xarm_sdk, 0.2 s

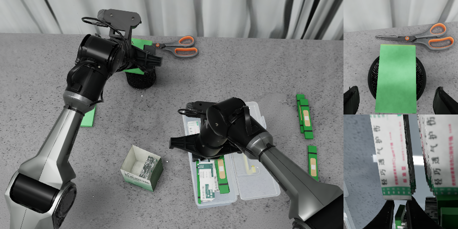R 311 -29 24, 0 21 -98, 5 -98 -21, 11. L 513 137 163, 66 -10 -75, -15 -99 0, 75. Camera 3 5 859, 45 4 -89, 4 -100 -2
right.set_servo_cartesian([311.5, -29.0, 24.1, -168.1, -0.7, 2.6])
right.set_gripper_position(93)
left.set_servo_cartesian([512.7, 136.8, 163.4, 180.0, -41.5, -8.5])
left.set_gripper_position(643)

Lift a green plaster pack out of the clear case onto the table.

right.set_servo_cartesian([310.7, -27.3, 26.3, -167.3, -0.9, 3.4])
right.set_gripper_position(94)
left.set_servo_cartesian([512.5, 136.7, 163.6, 180.0, -41.5, -8.5])
left.set_gripper_position(636)
